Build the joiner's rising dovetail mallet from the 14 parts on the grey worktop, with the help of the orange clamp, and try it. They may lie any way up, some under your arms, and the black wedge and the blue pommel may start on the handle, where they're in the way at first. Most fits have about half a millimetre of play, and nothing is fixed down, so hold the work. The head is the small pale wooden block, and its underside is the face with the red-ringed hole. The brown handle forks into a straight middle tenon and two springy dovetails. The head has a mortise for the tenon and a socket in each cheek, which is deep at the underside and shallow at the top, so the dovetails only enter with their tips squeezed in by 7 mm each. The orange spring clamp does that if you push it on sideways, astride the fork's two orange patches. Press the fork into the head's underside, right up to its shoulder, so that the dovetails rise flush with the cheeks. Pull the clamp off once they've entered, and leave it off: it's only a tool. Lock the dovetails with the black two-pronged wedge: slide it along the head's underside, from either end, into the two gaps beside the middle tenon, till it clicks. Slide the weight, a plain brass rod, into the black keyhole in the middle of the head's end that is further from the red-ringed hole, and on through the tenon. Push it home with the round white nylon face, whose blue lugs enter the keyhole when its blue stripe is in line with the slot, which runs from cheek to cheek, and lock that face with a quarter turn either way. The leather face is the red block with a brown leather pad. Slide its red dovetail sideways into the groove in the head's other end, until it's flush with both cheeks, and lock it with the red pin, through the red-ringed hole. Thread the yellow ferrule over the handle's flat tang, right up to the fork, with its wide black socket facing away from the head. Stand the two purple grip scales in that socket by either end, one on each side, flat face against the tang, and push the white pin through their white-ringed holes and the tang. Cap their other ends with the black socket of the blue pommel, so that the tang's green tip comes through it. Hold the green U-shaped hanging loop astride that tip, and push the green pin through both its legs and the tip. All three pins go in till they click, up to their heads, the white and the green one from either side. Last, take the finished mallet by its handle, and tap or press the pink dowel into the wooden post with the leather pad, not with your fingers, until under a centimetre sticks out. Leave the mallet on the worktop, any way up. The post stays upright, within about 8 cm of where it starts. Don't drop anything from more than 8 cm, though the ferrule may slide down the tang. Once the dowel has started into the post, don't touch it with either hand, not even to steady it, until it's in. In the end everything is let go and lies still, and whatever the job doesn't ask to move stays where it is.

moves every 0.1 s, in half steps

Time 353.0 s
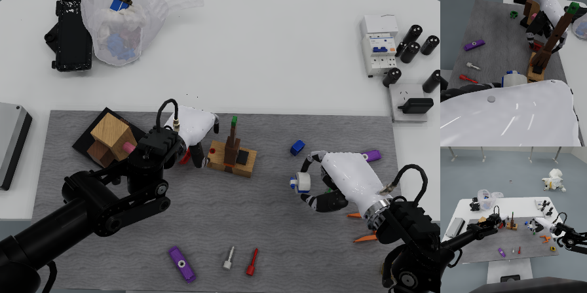C568 R539693309422562512503484599037e611621246 L494716337549586488527498596059e426654268

R557506509526498475490
R555504507526500475490
R557506507526500475490
R555506507526498475490
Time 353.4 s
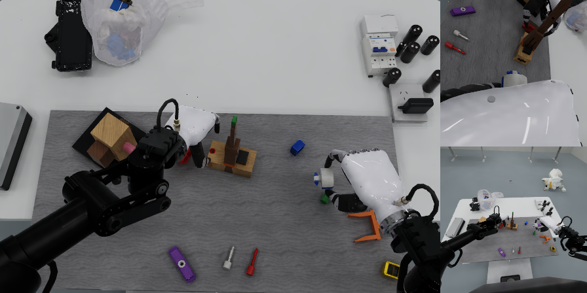C568 R549693311433570523497466594037e612621243 L494716337549586488527498596059e426654268

R535506505513500487490
R530506503511502489490
R535504505517500484490e510520481
R537508505515500485490e514522477
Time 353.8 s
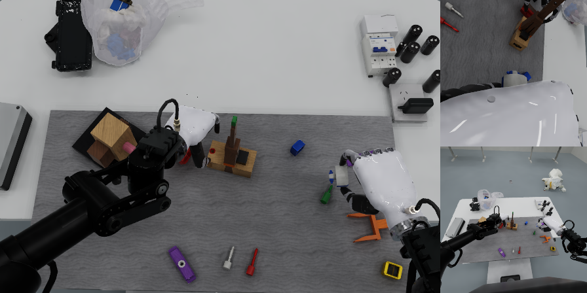C568 R557694313442574533491454588037e614623241 L494716337549586488527498596059e426654268

R524506502507502491490
R518502502507502491490
R516500504509500491490
R518502502507500493490e508516483
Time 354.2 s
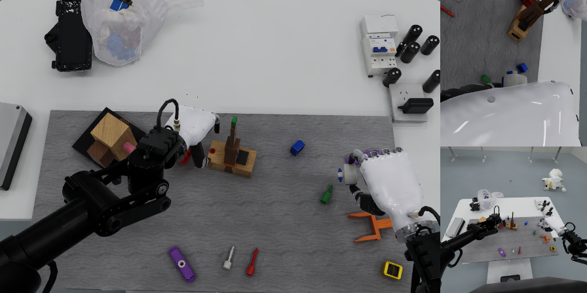C568 R560694314447576538488449585037e615625239 L494716337549586488527498596059e426654268

R516504501505500493490e510518479
R516504501505500493490
R512502501506500495490
R512500503506500495490 Le499490506
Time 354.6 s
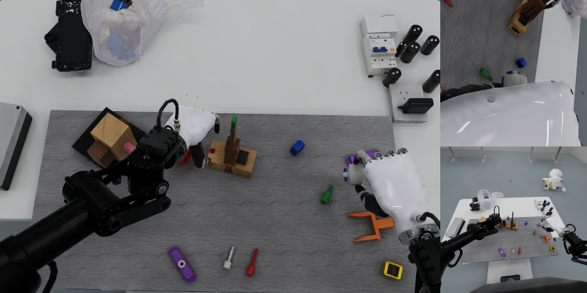C568 R563694314450576541486446583037e616627236 L494717336549586488527498596059e426654269

R512502503506500495490e506514483 Le499490506
R510502501e506516481 L497496506
R508504499 L496500502
R502500500 L498504498
